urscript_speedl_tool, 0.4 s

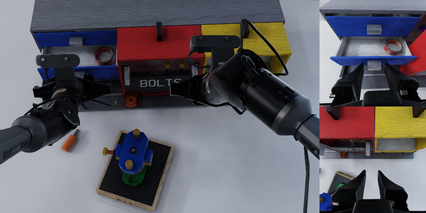R 98 591 358, -6 90 43, 100 5 4, 27. L -189 666 443, -3 59 81, 100 0 4, 45. Camera 755, 0 88 48, 100 0 0

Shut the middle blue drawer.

speedl(in_tool([0.000, 0.000, 0.000, 0.00, 0.00, 0.00]), a=5) # right
rq_move(186) # right
speedl(in_tool([0.058, 0.000, 0.085, 0.00, 0.00, 0.01]), a=5) # left
rq_move(137) # left
